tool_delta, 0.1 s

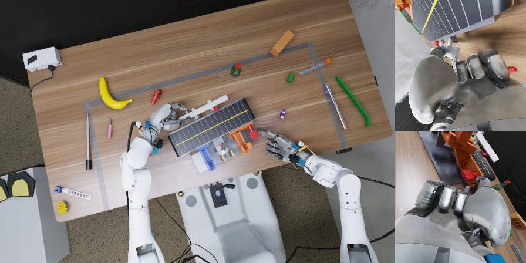R 259 1063 111, -94 -6 33, 8 -100 4, 29, tips -62 -145 230, -60 -182 229, -28 -145 132, -7 -147 129, 13 -153 122. L -27 1019 172, 82 57 -5, -26 46 85, 5, tips -62 159 214, -62 174 215, -33 152 123, -12 154 120, 8 159 113. Camera 1133, 0 99 11, 100 0 0

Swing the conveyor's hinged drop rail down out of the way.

R500500500500500500503i500500500 L499508497512498487495i500501500m500500500
